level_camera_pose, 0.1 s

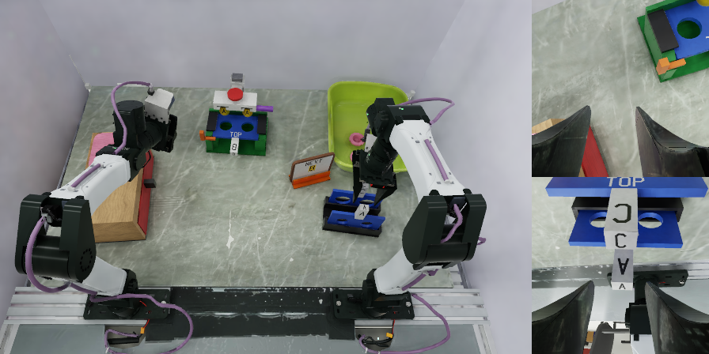R 276 779 408, -5 100 -5, 99 4 -12, 50. L -244 786 606, 24 47 85, 94 11 -33, 45. Camera 946, 3 86 51, 100 -4 0
R569695352495600495599504488050 L439697402524547585594511467045

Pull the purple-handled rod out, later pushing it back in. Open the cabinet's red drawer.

R569681347498599512599504487050 L439697395532563570583517447045
